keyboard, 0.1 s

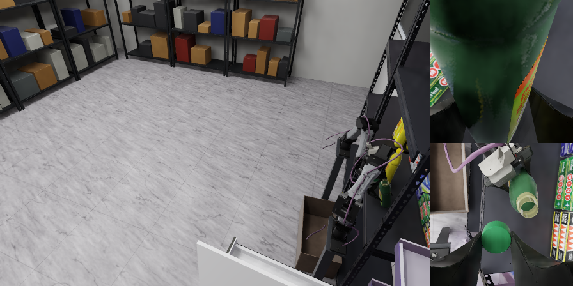R 814 985 988, 46 69 56, 89 -33 -31, 31. L 966 1183 1030, 38 9 -92, -83 48 -29, 65. Camera 1267, 0 61 79, 100 0 0

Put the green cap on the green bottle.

R> d5 w1 k1 q4 l1 x31 L> x40
